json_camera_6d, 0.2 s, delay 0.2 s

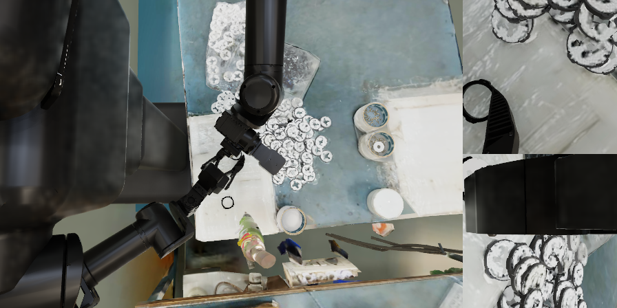R 14 0 825, 56 -61 55, 76 64 -6, 38. L 17 -27 773, 0 9 100, -63 77 -7, 35. Camera 837, 0 -9 -100
{"right": {"position": [0.014, 0.000, 0.825], "rotation": [0.320, -0.456, -0.830, 0.763, 0.644, -0.059], "gripper": 0.038}, "left": {"position": [0.017, -0.027, 0.773], "rotation": [0.776, 0.628, -0.058, -0.631, 0.773, -0.068], "gripper": 0.035}}

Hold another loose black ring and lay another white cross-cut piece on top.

{"right": {"position": [0.014, 0.000, 0.825], "rotation": [0.322, -0.456, -0.830, 0.762, 0.645, -0.059], "gripper": 0.027}, "left": {"position": [0.027, -0.021, 0.770], "rotation": [0.770, 0.636, -0.058, -0.638, 0.767, -0.068], "gripper": 0.025}}
